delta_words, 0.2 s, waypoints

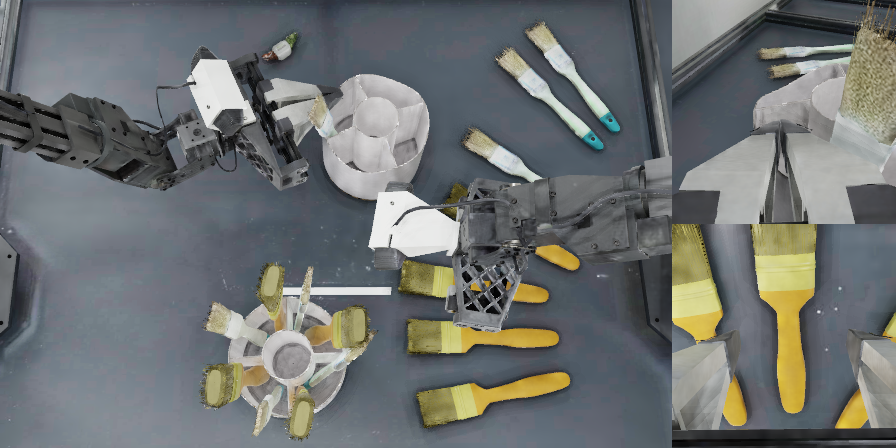R 152 760 164, 0 100 -1, 16 1 99, 58. L -10 712 352, 90 12 42, 42 -1 -91, 0. Camera 822, 0 96 28, 100 0 0

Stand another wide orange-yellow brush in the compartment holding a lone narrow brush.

R left 11 down 19 near 4 ccw 1 L left 9 down 26 near 6 tipnear 1 tipleft 4
